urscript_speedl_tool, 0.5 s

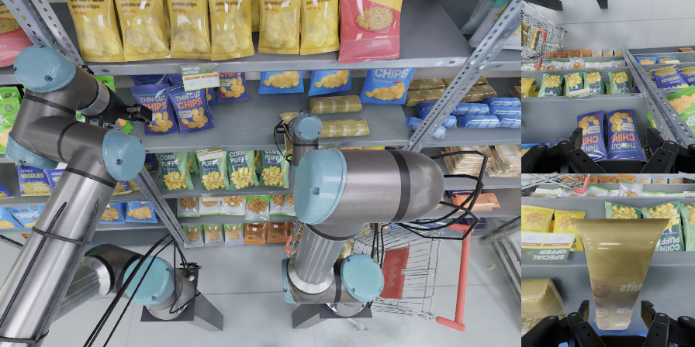R 128 828 722, -3 76 64, -100 -1 -4, 72. L -343 569 521, 1 89 45, -100 1 1, 88. Camera 877, 1 85 53, 100 -1 0

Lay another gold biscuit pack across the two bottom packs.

speedl(in_tool([0.000, -0.001, 0.001, 0.00, 0.00, 0.01]), a=5) # right
rq_move(86) # right
speedl(in_tool([0.000, 0.000, 0.000, 0.00, 0.00, 0.00]), a=5) # left
rq_move(0) # left
